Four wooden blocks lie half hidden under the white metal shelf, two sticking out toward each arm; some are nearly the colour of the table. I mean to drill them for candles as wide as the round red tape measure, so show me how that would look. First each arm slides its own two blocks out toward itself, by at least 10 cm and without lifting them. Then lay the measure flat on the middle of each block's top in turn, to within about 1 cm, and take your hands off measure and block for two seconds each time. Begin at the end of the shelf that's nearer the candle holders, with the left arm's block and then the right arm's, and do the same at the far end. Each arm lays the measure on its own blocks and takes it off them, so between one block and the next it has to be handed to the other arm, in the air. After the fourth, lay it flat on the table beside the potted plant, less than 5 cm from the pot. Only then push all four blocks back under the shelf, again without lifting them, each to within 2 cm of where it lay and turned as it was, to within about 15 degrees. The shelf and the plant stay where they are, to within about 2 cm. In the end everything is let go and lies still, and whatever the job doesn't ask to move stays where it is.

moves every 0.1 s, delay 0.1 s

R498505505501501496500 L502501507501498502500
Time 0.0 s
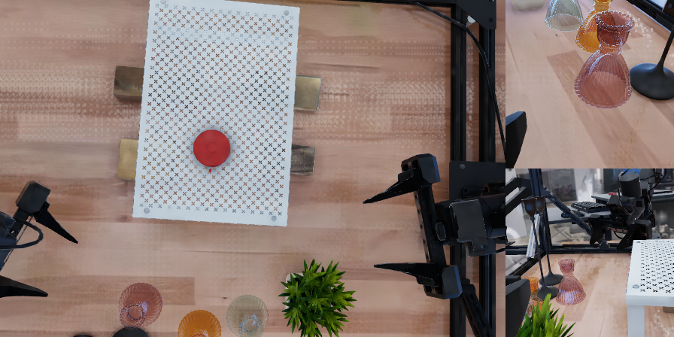C584 R547660242401493490490506599080 L444690224579539454453492412080

R497511509502501492500 L505503514502496503500
R494523520503503484500 L510506530504490507500
R491533529505504477500 L513508543505486511500
R489541537506505470500 L517509554506482514500
R488546540506505467500 L519511560507481515500
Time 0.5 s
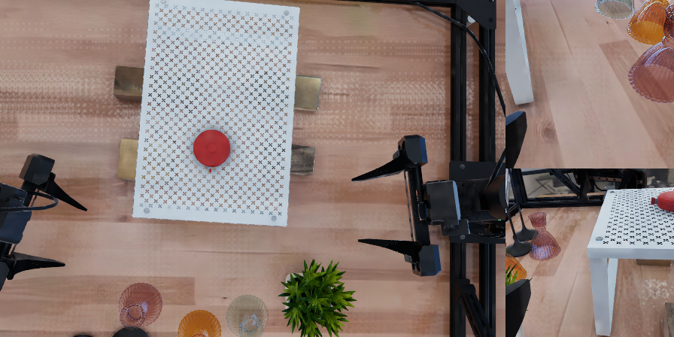C584 R544671252402520496496503600080 L449692238581550469468493405080

R489544539506505468500 L518510557507482514500
R490540536505505472500 L516508552506484513500
R493529525503504480500 L511506536504488509500
R495517516503503487500 L507504524503492506500
R498507507501501494500 L503503509501497503500
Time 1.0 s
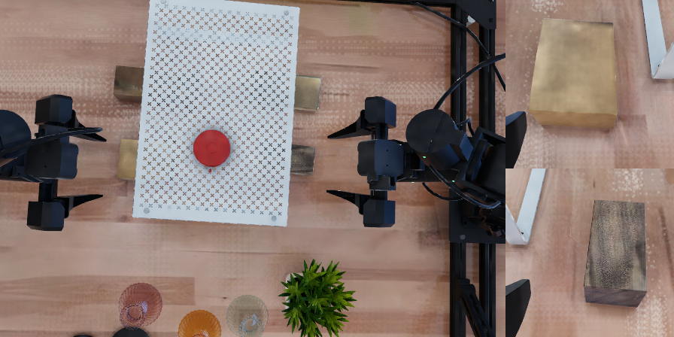C584 R539692268422563505504497600080 L456697262573569496495499400080

R500503503 L501501503
R500500501
hold
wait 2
R495506500500502497500 L505506502500501501500
R489511501500503494500 L509512505501502502500
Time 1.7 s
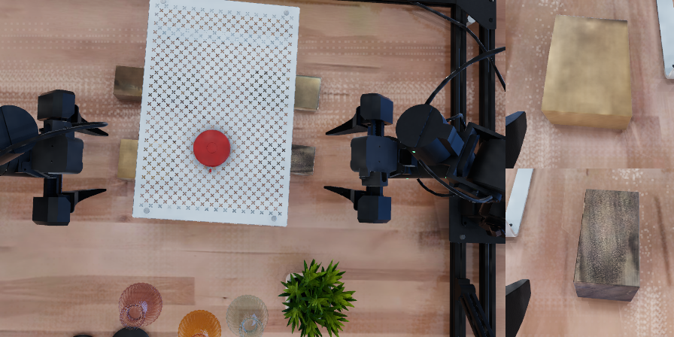C584 R539694269425566506504496600080 L457698263571570497497499400080

R481519503500505493492 L518519506501503502500
R476525504500505493492 L525525506500503502500
R480522502500503496495 L522522504
R485516502 L516515501
R493508501500500500460 L508507500500500500469
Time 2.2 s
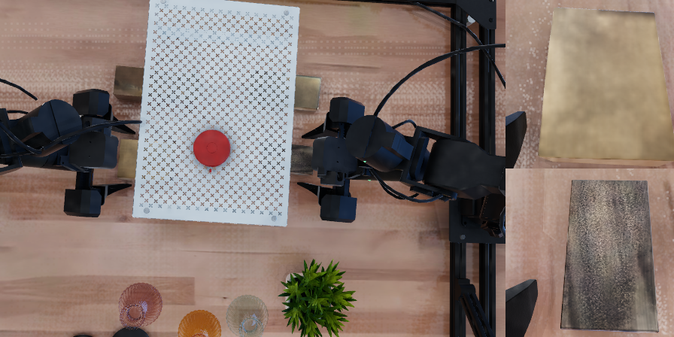C584 R531704271433573510510496599072 L466708265569572495493499400080

R497502501500500500460 L503502501501500500469
R500500501500500500472 L500500501501500500480
R500500500500500500486 L500500500500500500485
R500501500500500500486 L500500500500500500485
R500500499500500500486 L500500500500500500485
R508501500 L493501500
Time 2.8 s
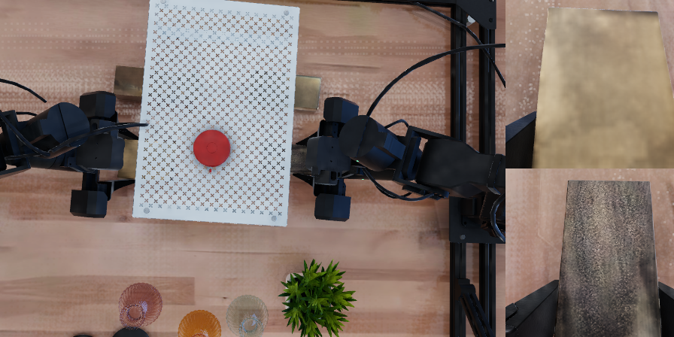C584 R529705271433573510510496599046 L467709265569572495493499400064

R515501500 L485501501
R525501499 L474502501
R532501498 L468501501
R536502498 L465501501
R536502499 L465501501
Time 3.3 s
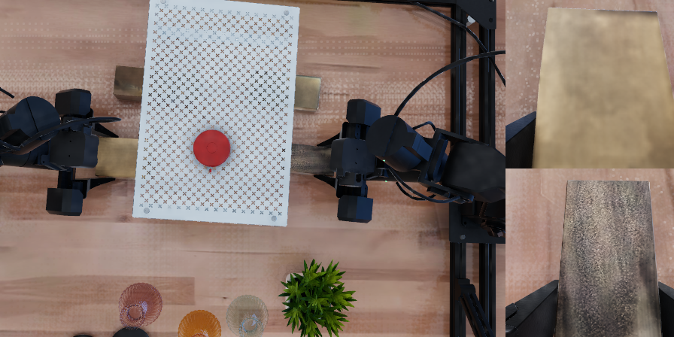C584 R540705270432573510510496599046 L456709266569572495493500400064

R536502499 L465501500
R536502498 L465501500
R529502498 L472500501
R522501499 L479501500
R511501499 L489500500
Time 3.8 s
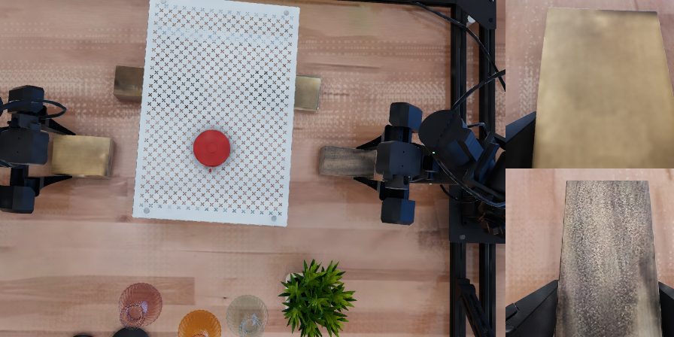C584 R556705269432573510510496599046 L440709267569572495493499400064

R503501499 L497499500
hold
hold
hold
hold
R501500500500500499526 L500500501500500500516
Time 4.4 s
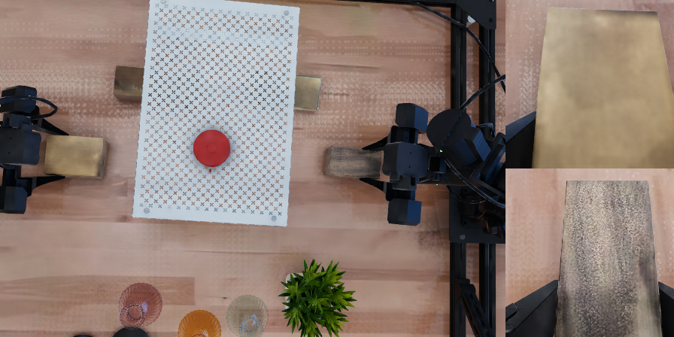C584 R557705269432573510510496599046 L438709267569572494493499400064

R501500500500500499526 L500499500500500500516
R500500501500500500520 L500499500501500500513
R500499500
R505493500 L494495501
R510488499 L488489501
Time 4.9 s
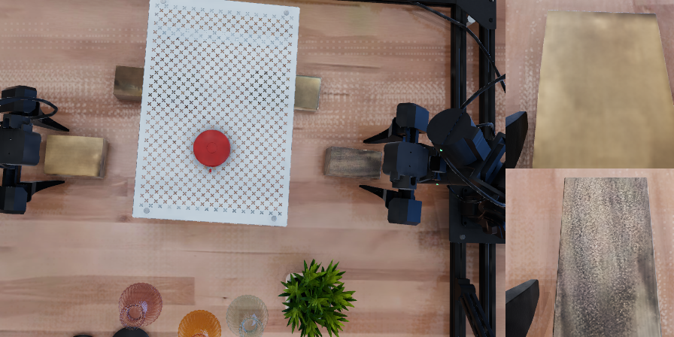C584 R558705269432573510511496599071 L438709267569572495493500400079

R515478502 L483479504
R519472504 L479472506
R505478516501499501500 L497476519
R488488526501498502500 L516484529
R470495540501498504506 L534489541501499499500
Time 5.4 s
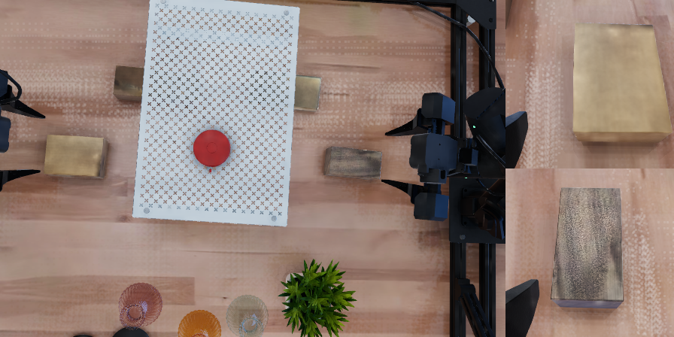C584 R563695273431572510510495599071 L434699272570572495493500400079

R461499548501498505506 L539494545
R460502548500498504506 L541494544500499499500
R462501544500498504500 L539494542
R473501531 L528496530
R483501520 L518497519501499500500
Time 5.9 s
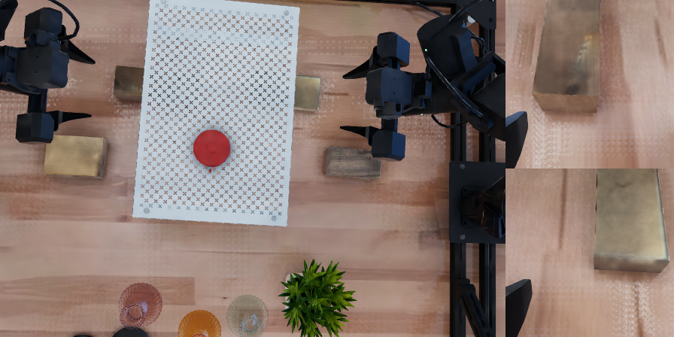C584 R546696295427568508507496600078 L453696293570571495494499400079

R493501509 L507500508
R498500503 L503499502
hold
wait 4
R495504500500500496500 L504506501500501503500
R489509501500501492500 L509512502500502506500
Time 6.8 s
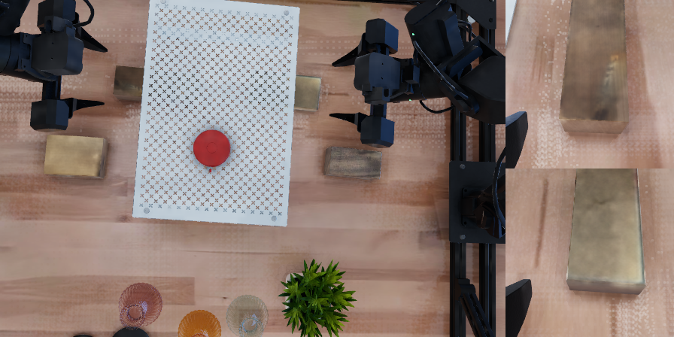C584 R542697298428569507506496600079 L457697296569572496495500400079

R481517502500501490500 L517522502500503508494
R477525504500502489500 L521528502500503508494
R480523503500501493500 L518524501500502505500
R486516502 L513517501
R494508501500500500463 L507509500500500500460
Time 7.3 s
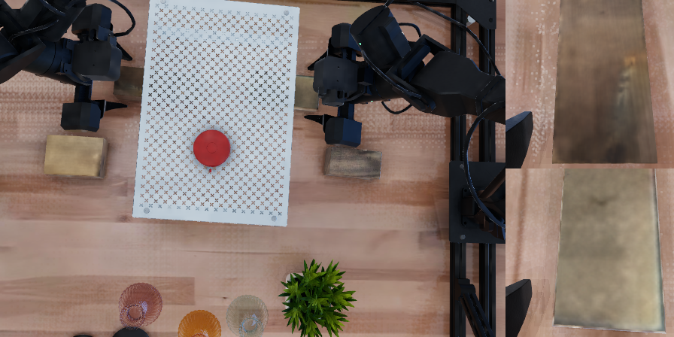C584 R534707299439579508507496600079 L464707296561579494490499400073

R497502501500500500463 L503503500500500500460
R499500501500500500475 L500500500499500500473
R500500500500500500487 L499500500500499500487
R500499500500500500487 L500500500500500500486
R500500500500500500487 L500500500500500500486
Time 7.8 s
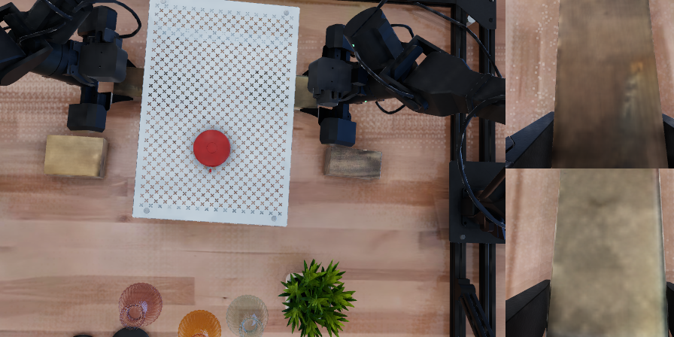C584 R533708299438578508507496600055 L465708296561579494491499400047

R506500500 L493501501
R512501500 L488501500
R523502499 L477501501
R530501499 L470501501
R534501499 L465502501
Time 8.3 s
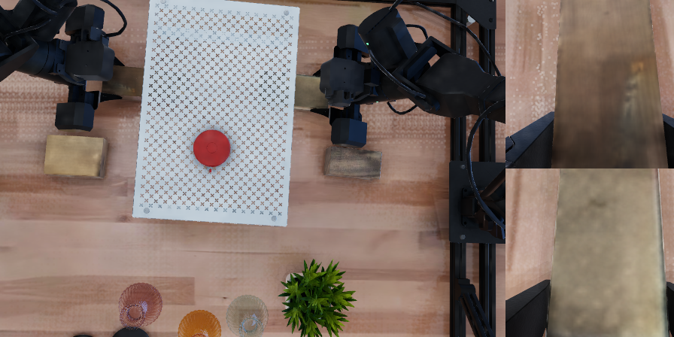C584 R541708299438578508507496600055 L457708297562579494491499400047

R533502498 L466502501
R533501498 L466502500
R533501498 L466501500
R534501499 L466501500
R533501498 L467501501500500501490
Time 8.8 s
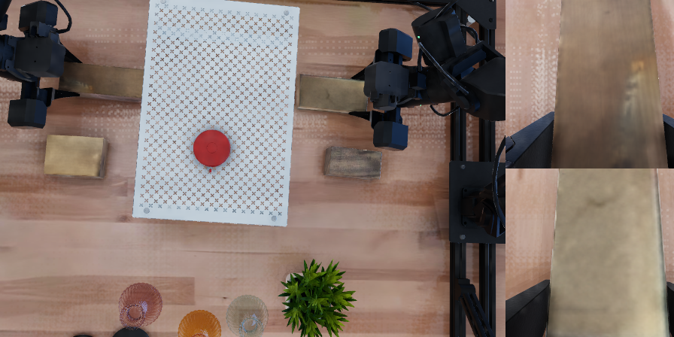C584 R556708298438578508507496600055 L442708298562578494491499400047

R526501498 L475500501
R518500499 L481501500
R509500500 L490500499
R504500500 L496500500
hold
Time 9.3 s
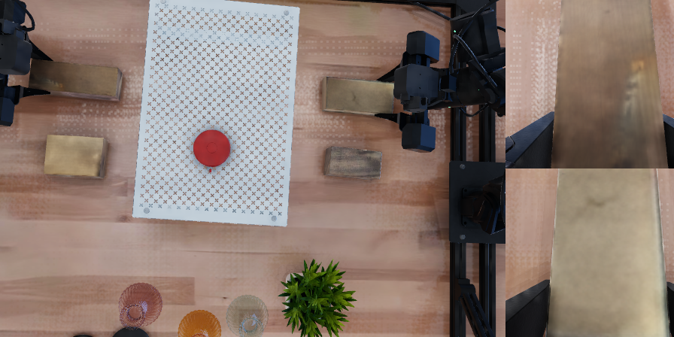C584 R565708298437578508507496600055 L432708298561579494491499400047

hold
hold
R500500500500501499525 L500500500500500500527
R500500499500500499525 L500500500500500500527
R500500499500500499519 L500499500500500500520
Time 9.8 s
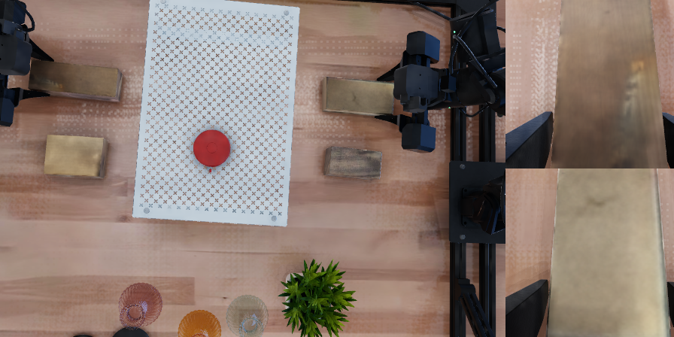C584 R565708298438578508507496600069 L432708298561579493491499400061

hold
R504494500 L495493500
R508490500 L490487501
R514476500 L486475499
R519466498 L483466496500500501500
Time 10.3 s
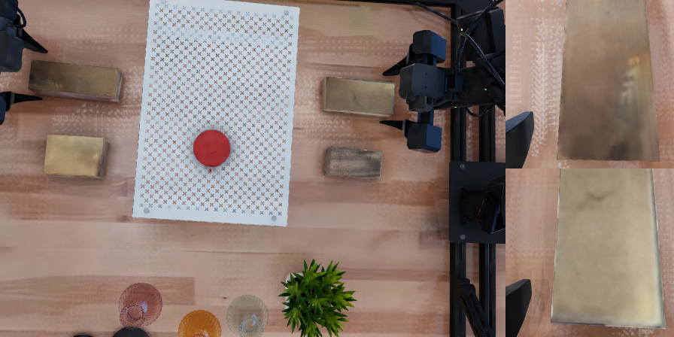C584 R568704298439578509508495600079 L429703299562579494491499400072

R515458499 L505462491500498503500
R509456497 L527465484499497505500
R503466500 L545466479499495507500
R501479499 L550466476499494507500
R499491499 L555468474500495507500
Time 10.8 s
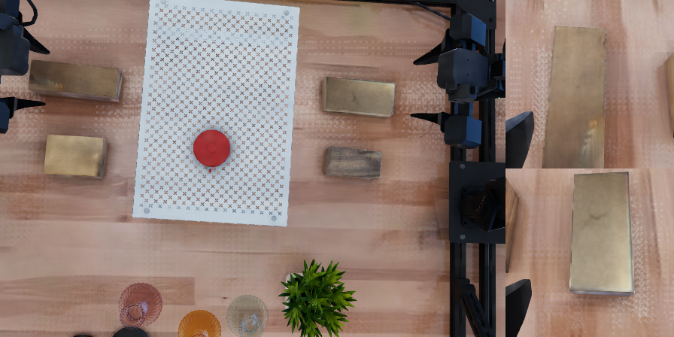C584 R573686297438578508507496600079 L442685290554584496496498400072

R499496500 L556470475499494507500
L557473474500495508500
L557475474499495507500
L558478474499495507500
L559479474499494507500
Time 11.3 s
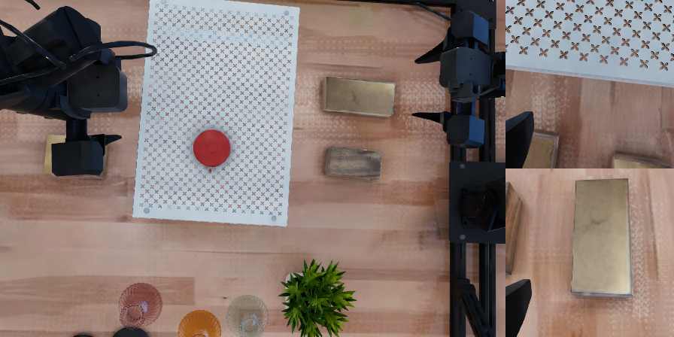C584 R573685297438578508507496600079 L468673278544590500504498400072

L555481476500495507506
L550484478500495507506
L535490485500497505505
L522494490500498503500
L509498496
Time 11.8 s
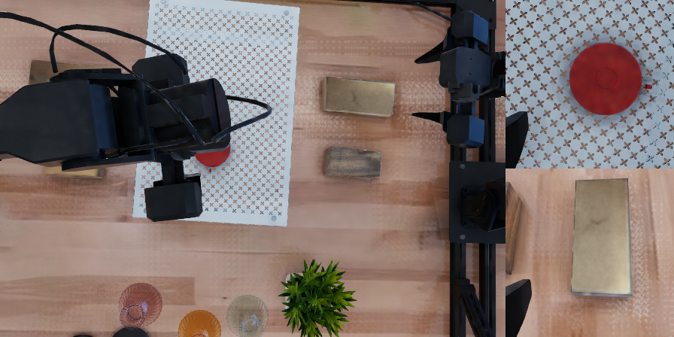C584 R573685297438578508507496600079 L491666267535594503511499401078

L502500499
hold
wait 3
L501503499500496501500
L502504499500491501500
L503507500500480500500
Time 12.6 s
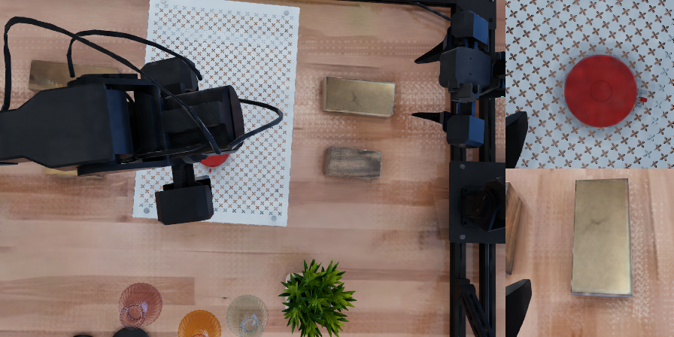C584 R572685297438578508507496600079 L493666266533594504515499401079

L504511500499472500500
L505514500499470500500
L505515500499472500500
L506516502500481500500
L506518504500490500500
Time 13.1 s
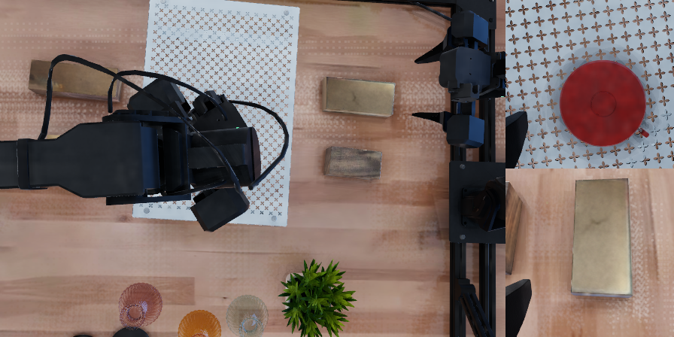C584 R572685297438578508507496600079 L496673265527594519559500419079

L505516504500497500491
L503512503500499500491
L501506502500499500462
L500502501500500500467
L500500501500500500479
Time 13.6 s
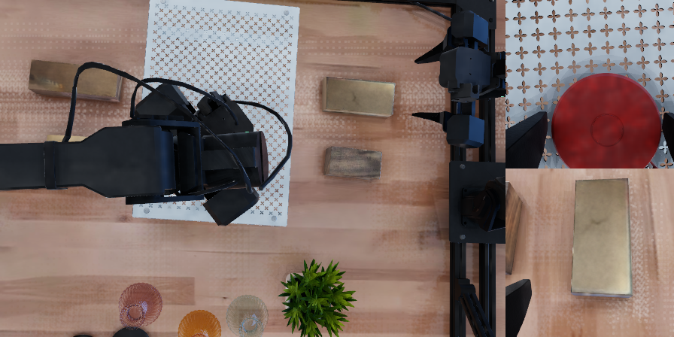C584 R572685297438578508507496600079 L497678266526594520560500420051

L500499500500500500487
L500500500500500500487
L500500500500500500487
L499492500
L497484500
L478478499500506500490
L461478497501511500490
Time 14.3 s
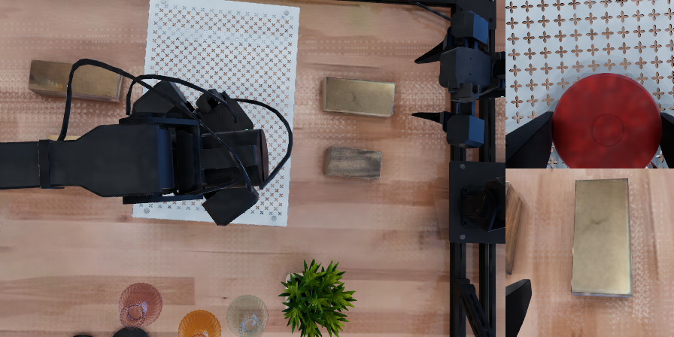C584 R572685297438578508507496600079 L496674266526594520560500420051

L444487496501517500490
L435498494500519500490
L433512496500521500490
L435521496500522500490
L441534498501522500490
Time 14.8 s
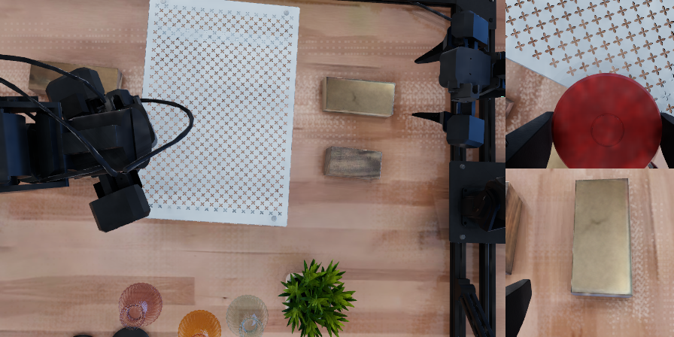C584 R572685297438578508507496600079 L463673266532594509529500404051

L446542498501523500490
L455547500500521501490
L462546501500519500490
L475534501500513500490
L485522500500508500490
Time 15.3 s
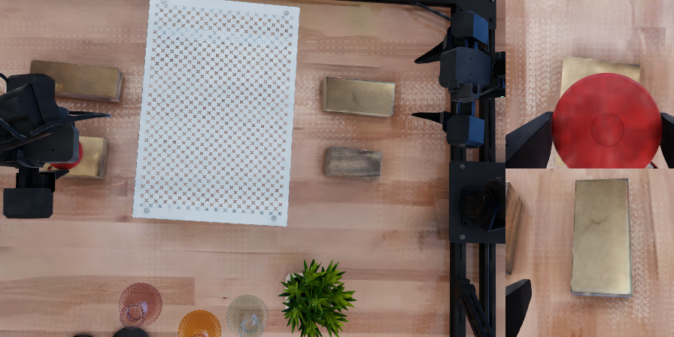C584 R572685297438578508507496600079 L442692267533595499498499400051

L494509500500503500490
L497503500
hold
hold
hold
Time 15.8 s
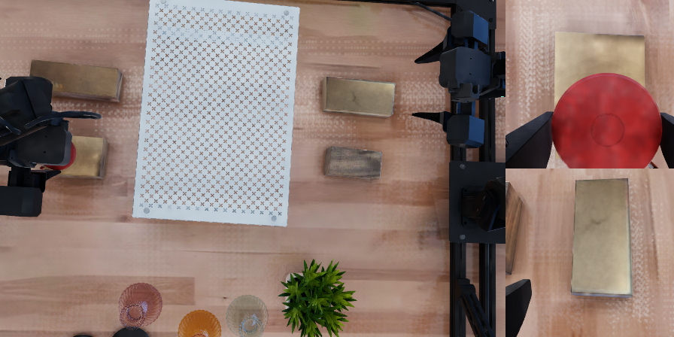C584 R572685297438578508507496600079 L439696267533595497493499400051

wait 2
L503504500
L506508500500500499490
L507514501
L507518501500500499490
L504515500
L502511500
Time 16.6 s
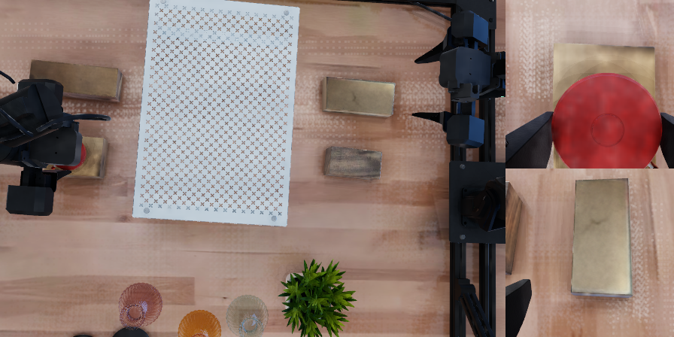C584 R572685297438578508507496600079 L442701267534594497493500400051

L501505500
L499503500
hold
hold
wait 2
L500500500500500500529
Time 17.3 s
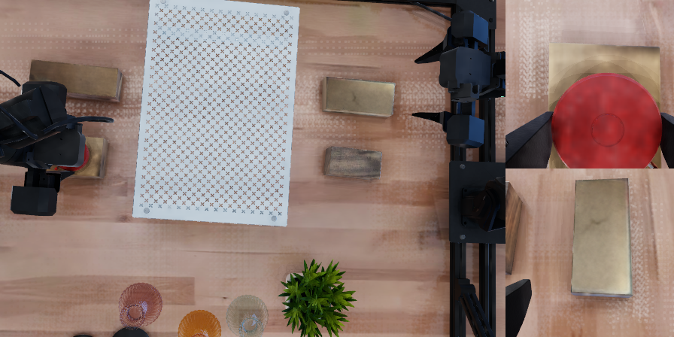C584 R572685297438578508507496600079 L442703267534594497493499400051

L500500500500500500529
L500500500500500500521
hold
L498494500
L496488500
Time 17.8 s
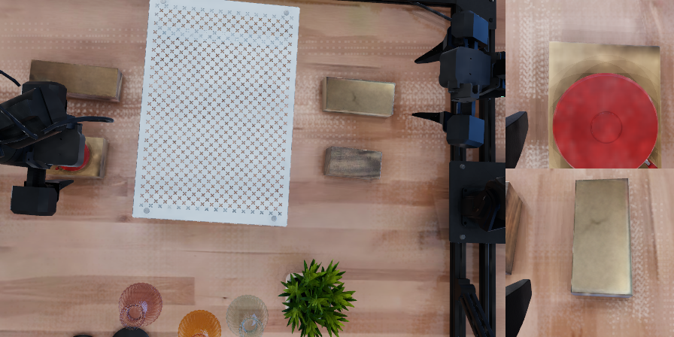C584 R572685297438578508507496600079 L442702267534594497493499400078

L492477500
L489469500
L490474501
L493483500
L497492500
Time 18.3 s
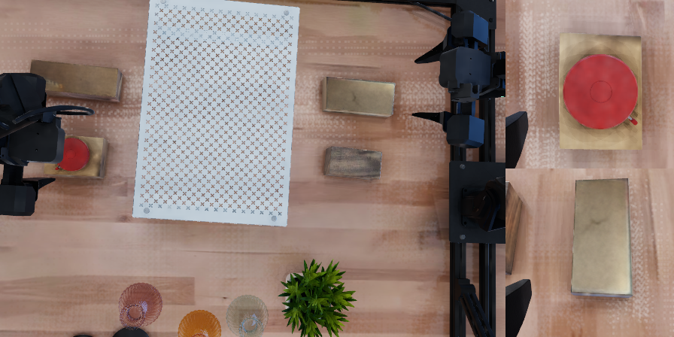C584 R572685297438578508507496600079 L438692267534594497494499400078

L499496500
hold
hold
hold
hold
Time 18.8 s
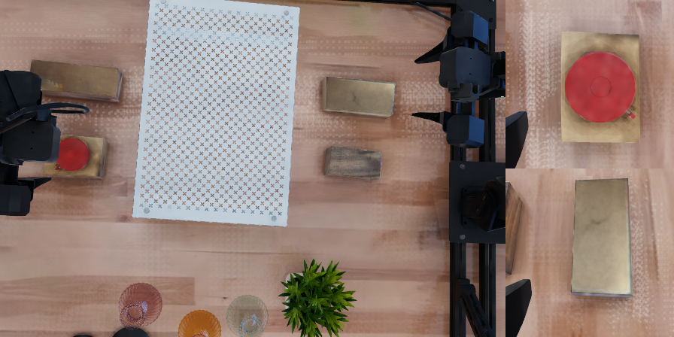C584 R572685297438578508507496600079 L438690267534594497493499400078

hold
hold
hold
hold
hold
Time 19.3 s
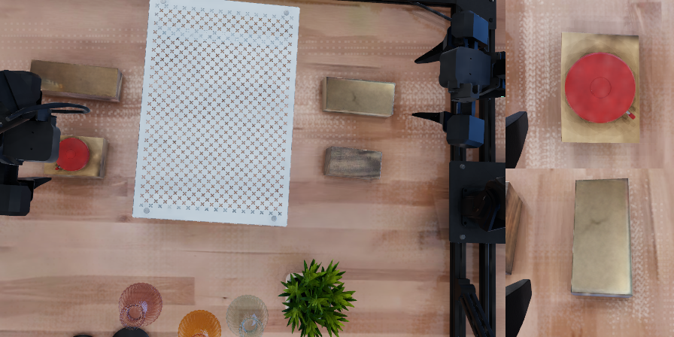C584 R572685297438578508507496600079 L438690267534594497493499400078

hold
hold
hold
hold
hold
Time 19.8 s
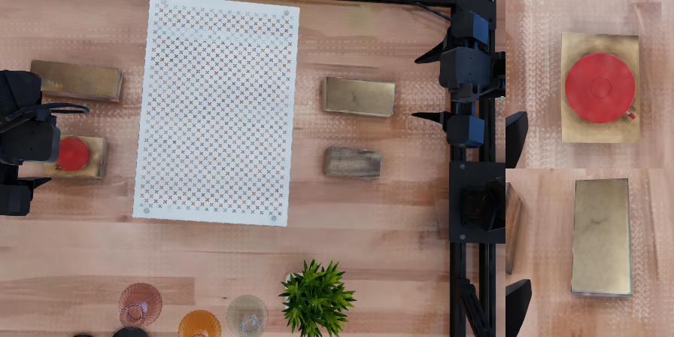C584 R572685297438578508507496600079 L438690267534594497493499400078

hold
hold
hold
hold
hold
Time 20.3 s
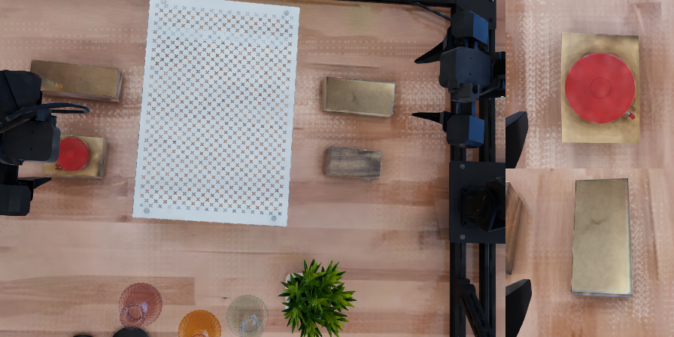C584 R572685297438578508507496600079 L438690267534594497493499400078

L504509500500500501500
L507517500
L509527500
L511531500
L509525500500500501491
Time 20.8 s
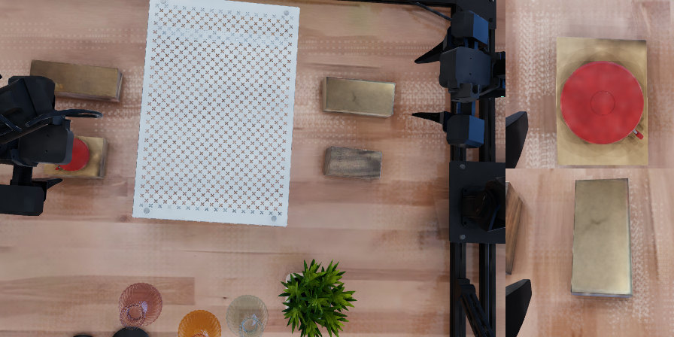C584 R573685297438578508507496600079 L441699267534594497493499400078

L505516500500499501491
L502508500500499500462
L500503500500500500467
L500501500500500500480
L499501500500500501487
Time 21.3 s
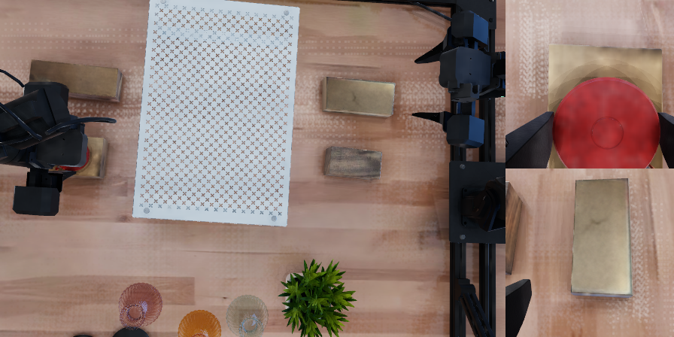C584 R572685297438578508507496600079 L443703267533594497493499400051

L499501500500500501487
L500500500500500500487
R494495498502498504500 L500493500
R487491494504497507500 L500486500500499499490
R477485490507494512500 L511468499496496491490
R471480488508493515500 L520455498493493483490
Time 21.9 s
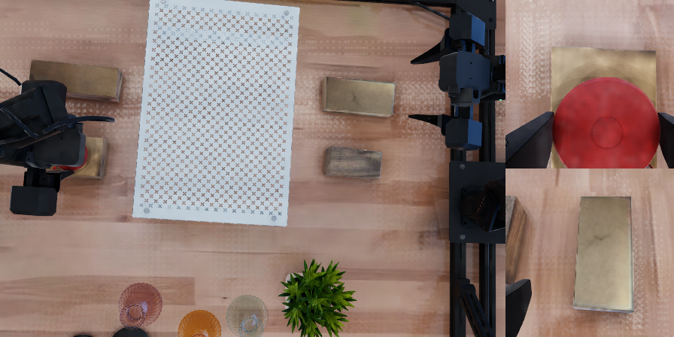C584 R569682296433574509504492600079 L443699267535594497494499400051

R462472484511490520500 L531449497489489474490
R455467481513488524500 L536451496487487469490
R452466480514488525500 L538453495486486467490
R453466479514488525500 L538454496486486467490
R453465479514488525500 L537455496486486467490
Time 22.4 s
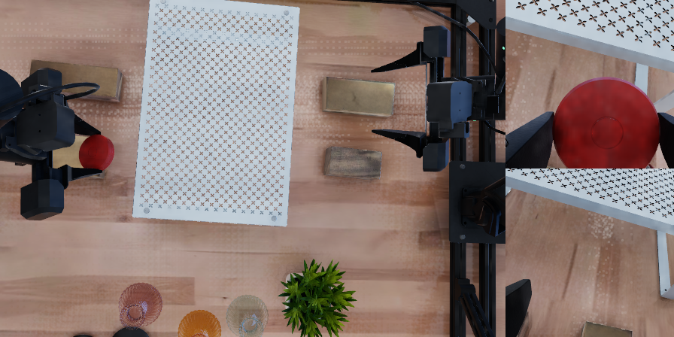C584 R548666287410543507493470595079 L461677264575566492510477403051

R454465479514488526500 L536455497486486467490
R454465479514488526500 L536455497485486467490
R454465480514489525500 L536455498485485467490
R454465479514489525500 L535455498485485467490
R455466479513489525500 L535455498486485467490
